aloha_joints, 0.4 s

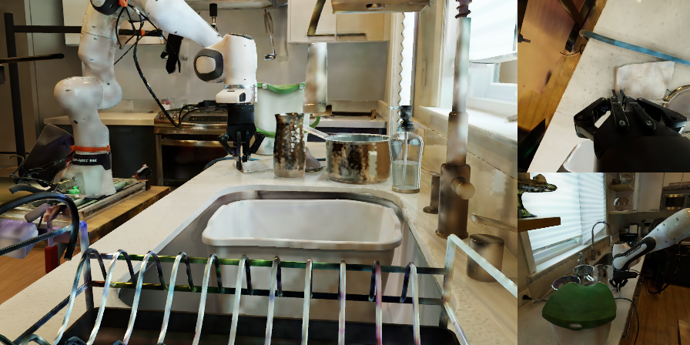R joints -10 15 -9 -116 3 132 34, 564 -190 19, 0 1 -100, 83 56 0, 9. Camera 907 -1489 252, -22 96 -19, 98 22 0
[-0.172, 0.263, -0.162, -2.027, 0.057, 2.303, 0.601, 0.11]

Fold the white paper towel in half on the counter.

[-0.196, 0.070, -0.208, -2.030, 0.019, 2.120, 0.554, 0.00]
